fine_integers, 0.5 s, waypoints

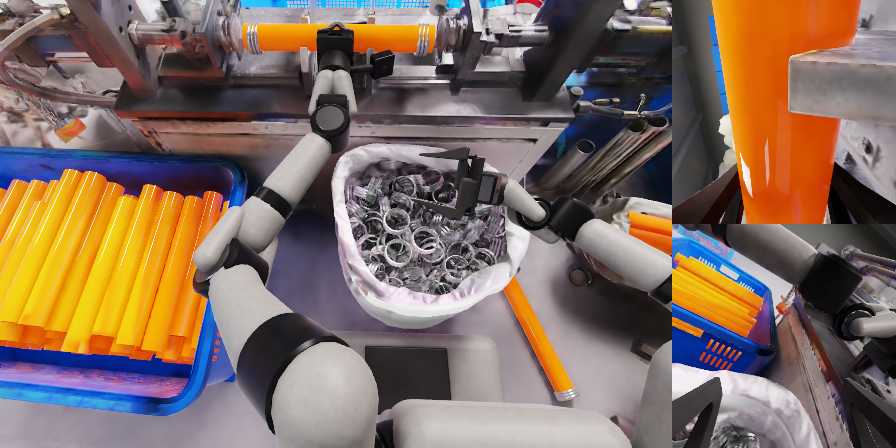R 404 19 593, 16 99 0, 83 -14 54, 75. L 706 175 628, 98 -1 -18, -18 1 -98, 47. Camera 80 140 1131, 40 4 -92, 3 -100 -3
40420,1912,59345,-10332,-15797,-17283,7491,70625,17528,62790,-13284,13487,-11211,4731

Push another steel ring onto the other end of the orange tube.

40425,1911,59325,-10352,-15792,-17280,7623,70171,17488,62596,-13317,13499,-11216,7572
